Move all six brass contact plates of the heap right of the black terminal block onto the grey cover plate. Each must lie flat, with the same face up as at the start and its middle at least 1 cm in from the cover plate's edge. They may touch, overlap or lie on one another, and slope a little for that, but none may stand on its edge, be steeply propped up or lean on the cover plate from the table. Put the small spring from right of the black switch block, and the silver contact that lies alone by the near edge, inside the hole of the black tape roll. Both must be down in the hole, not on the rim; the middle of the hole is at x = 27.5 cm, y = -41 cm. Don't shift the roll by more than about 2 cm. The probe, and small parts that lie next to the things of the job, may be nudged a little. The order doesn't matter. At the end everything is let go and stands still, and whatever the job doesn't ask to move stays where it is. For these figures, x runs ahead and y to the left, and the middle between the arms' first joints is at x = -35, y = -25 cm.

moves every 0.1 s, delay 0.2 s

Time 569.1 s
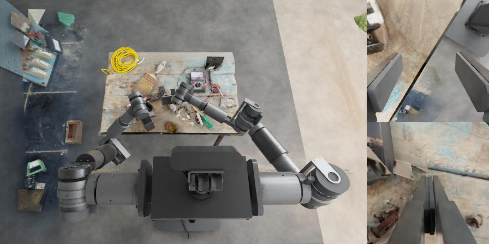C569 R490797402490586550598501519000e572730334 L456776351500600500551500414044e413757318

R505502498
R505501500
R504501500e498512489
R503500500e496513486
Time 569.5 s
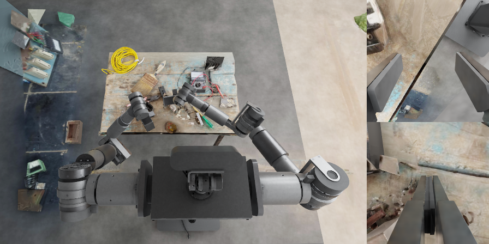C569 R492798402489586549598501519000e573734331 L456776351500600500551500414044e413757318

R499497496
R499489498
R500489500499488499521
R500493500497476498521
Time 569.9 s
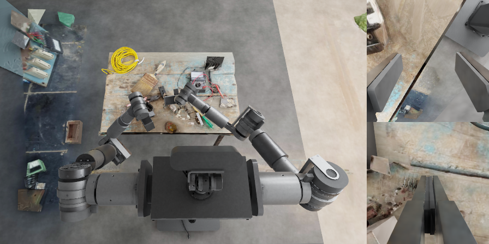C569 R494797402490587549598501519000e573737328 L456776351500600500551500414044e413757318

R504497502496475498505e516505504
R504498502497475498500e512504502
R502501499496475499500
R504500501496475498500
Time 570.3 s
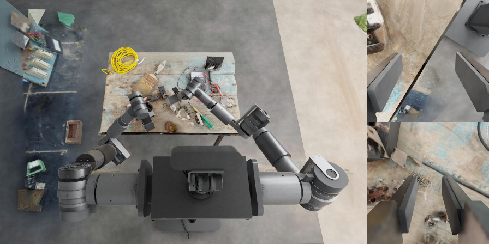C569 R493794401477589539586499552021e578737331 L456776351500600500551500414044e413757318

R504498502497475497500
R503498502498475497500
R502498502498475497500e490485506
R501498501498475496500e484482505
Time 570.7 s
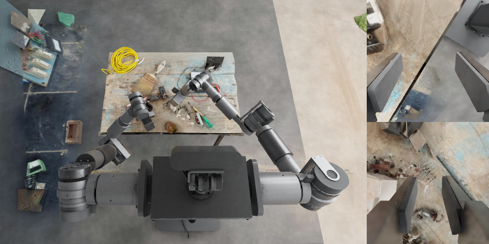C569 R493794400468592523557500582021e581734335 L456776351500600500551500414044e413757318

R499497498498475497500
R500496500499474496500
R500497502500486498500
R494496497
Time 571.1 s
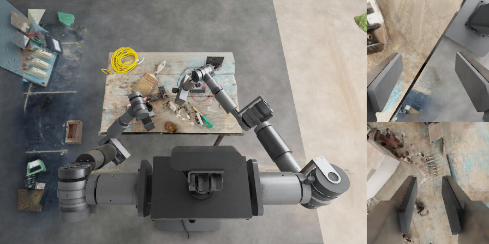C569 R495795400468594507519499598021e576727337 L456776351500600500551500414044e413757318

hold
hold
hold
hold
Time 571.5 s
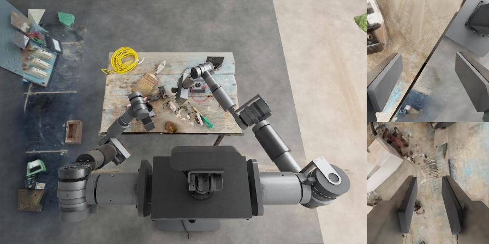C569 R494793400467594504512499599021e572723337 L456776351500600500551500414044e413757318

R499501501
R499502501
R499501501500499500500
R498501501
R498501501500499501500
R497501500
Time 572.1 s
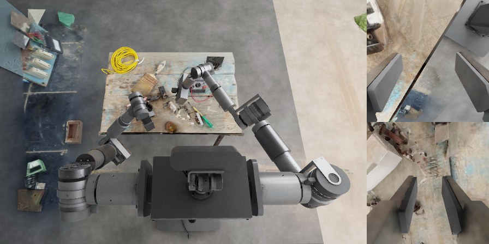C569 R494795400468595504512500599021e572723337 L456776351500600500551500414044e413757318

R498502501500499500500
R498501501500498500500
R496500499
R496501499499499501500
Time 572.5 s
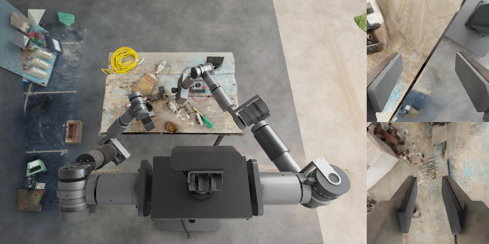C569 R494795400467594503510500600021e570722336 L456776351500600500551500414044e413757318

R497501500
R496500500499499502500
R496501500
R498501500500499501500
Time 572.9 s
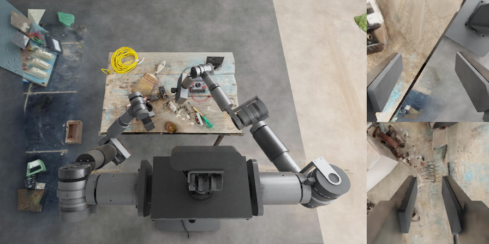C569 R493796401466594502508500600021e568720336 L456776351500600500551500414044e413757318

R497501500
R498502500500499500500
R498501499
R498501499
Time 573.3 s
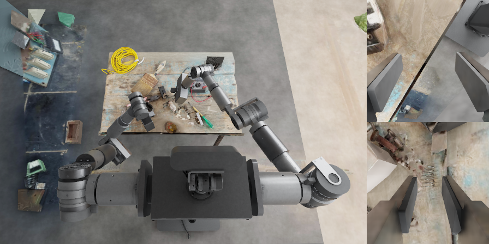C569 R492797401465594502507500600021e567719336 L456776351500600500551500414044e413757318

R498502500
R498502500
R497502499
R498501499
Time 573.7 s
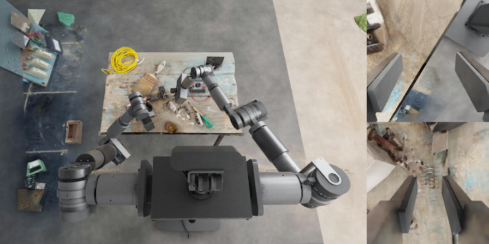C569 R492797401465594502507500600021e566718335 L456776351500600500551500414044e413757318

R499502500
R499502500
R499502500
R499503500
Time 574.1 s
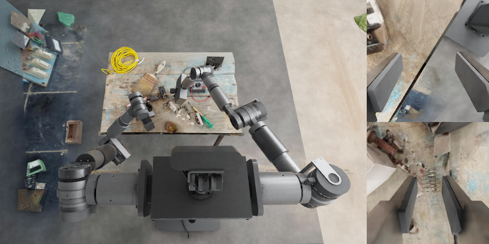C569 R491798401464593502507500600021e566717335 L456776351500600500551500414044e413757318

R499503501
R499502501
R499502501
R499502500
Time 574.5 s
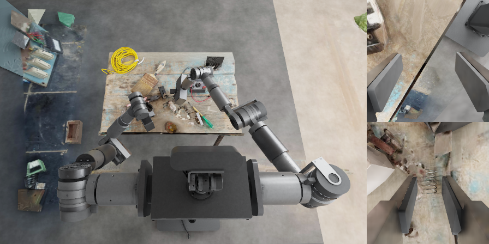C569 R491799401464593503507500600021e566718335 L456776351500600500551500414044e413757318

R500502500
R500502500
R500500500500500500500
hold
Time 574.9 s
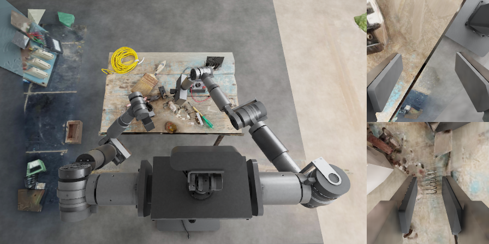C569 R491799401464593503507500600021e566718335 L456776351500600500551500414044e413757318

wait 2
R500500500500500500495
R500500500500500500495
R500500500500500500495
R500500500500500500495
R500500500500500500495
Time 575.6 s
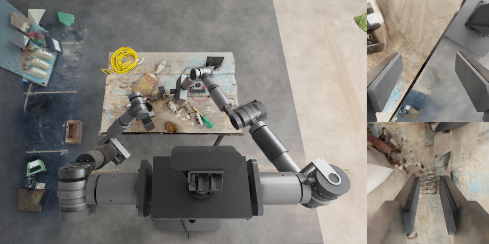C569 R491799401464593503507500600016e566718335 L456776351500600500551500414044e413757318

R500500500500500500495
R500500500500500500495
hold
hold
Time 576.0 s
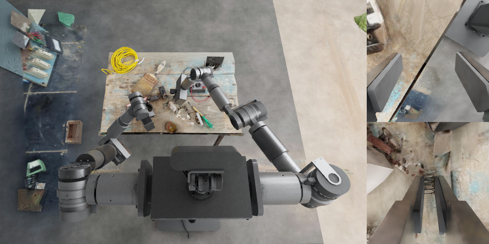C569 R491799401464593503507500600008e566718335 L456776351500600500551500414044e413757318

hold
hold
R501497500
R503493500
R503492500
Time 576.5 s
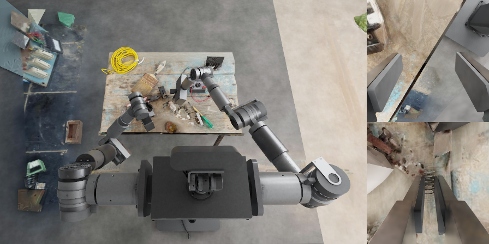C569 R491799401464593503507500600008e566718335 L456776351500600500551500414044e413757318

R504492500
R503495500
hold
hold
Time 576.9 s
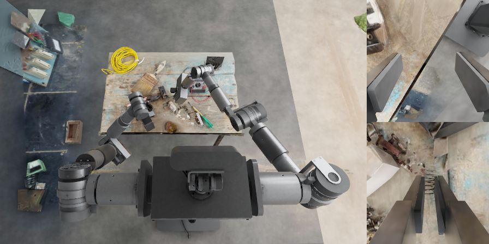C569 R492795401464593503506499600008e567720334 L456776351500600500551500414044e413757318

hold
R501493500
R502485501
R511472502500503500500
R518461502499506500500
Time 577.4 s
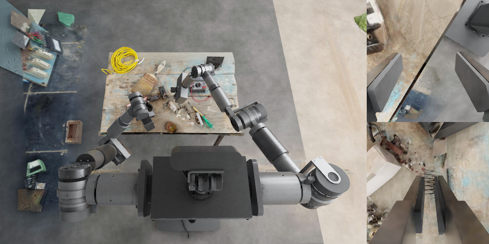C569 R492793401464593503506500600008e568722334 L456776351500600500551500414044e413757318

R538475504500517500500
R555489504501526500500
R565501501500530500500
R568504501500532499500
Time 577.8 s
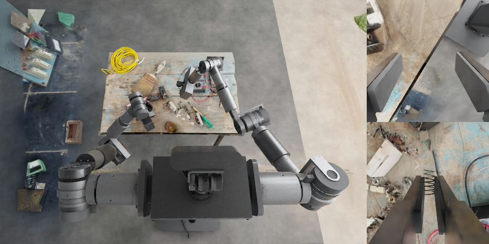C569 R504780402465593509526500597008e574730332 L456776351500600500551500414044e413757318

R568504500500532499500
R568503500500532499500
R566504503500531499500
R563505505500530500500
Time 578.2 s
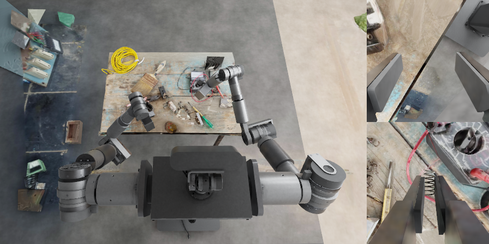C569 R533780403475594524569500572008e586747325 L456776351500600500551500414044e413757318

R543511515500521500500e520506500
R523517524499513500500e513497508
R511514522499506499500
R500510517
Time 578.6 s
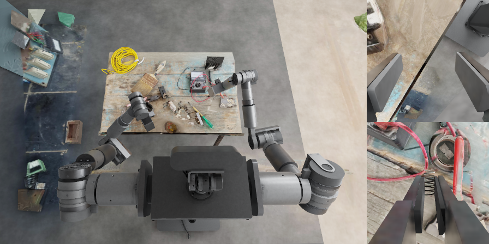C569 R554784408486594531591500541008e594752322 L456776351500600500551500414044e413757318

R498504509
hold
hold
hold
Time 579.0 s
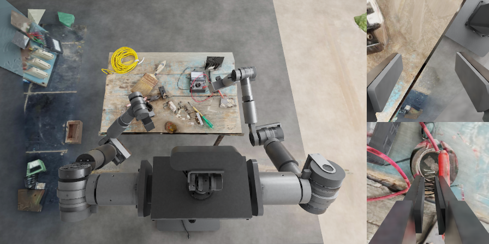C569 R556788414487594531592500538008e595750325 L456776351500600500551500414044e413757318

hold
R497503507
R494506513
R495508511
R497509507
R499506503500500500507
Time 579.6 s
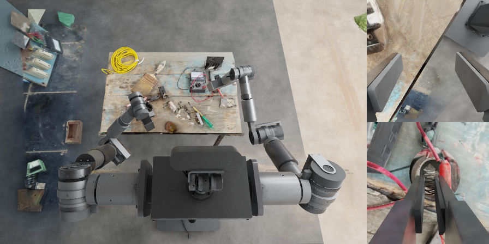C569 R554790417487594531592500538008e594748326 L456776351500600500551500414044e413757318

R499501501500500500507
R500500500
hold
hold
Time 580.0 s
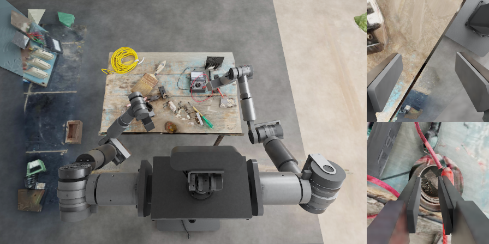C569 R554791418487594531592500538014e593748327 L456776351500600500551500414044e413757318

hold
hold
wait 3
R500492499500500500526
R501484497500500500526
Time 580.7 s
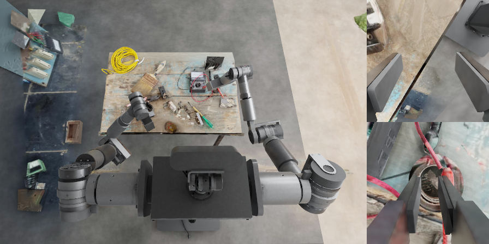C569 R554791418487594531592500538014e593747327 L456776351500600500551500414044e413757318

R508470488499500500506
R515459478497500499500
R522462471496500498500
R526468466495500498500
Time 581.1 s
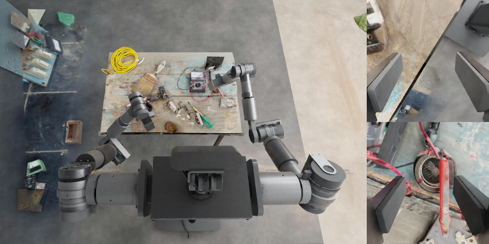C569 R556782414488595529592500539040e594747328 L456776351500600500551500414044e413757318

R520479475497501499500
R513487486499501499500
R506495493
hold
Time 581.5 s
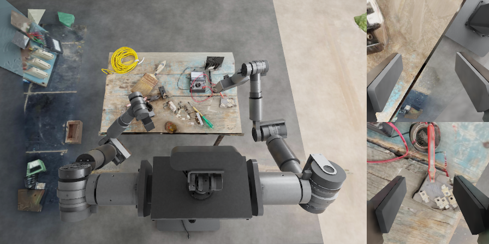C569 R565770402490597523592500539040e597746329 L456776351500600500551500414044e413757318

hold
hold
hold
hold
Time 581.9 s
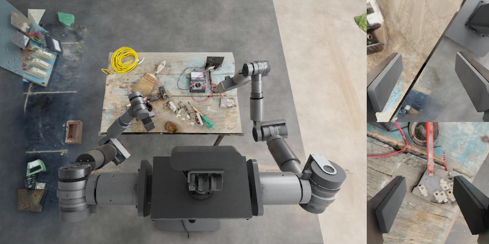C569 R565769401491597522592500538040e598746329 L456776351500600500551500414044e413757318

hold
hold
hold
hold
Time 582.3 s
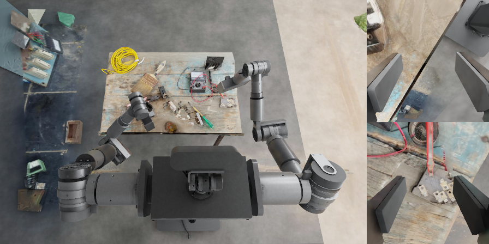C569 R565769401491597522592500538040e598746329 L456776351500600500551500414044e413757318

hold
hold
hold
hold
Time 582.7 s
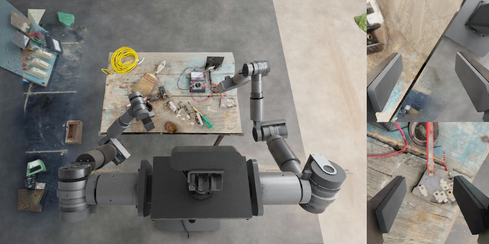C569 R565769401491597522592500538040e598746329 L456776351500600500551500414044e413757318

done
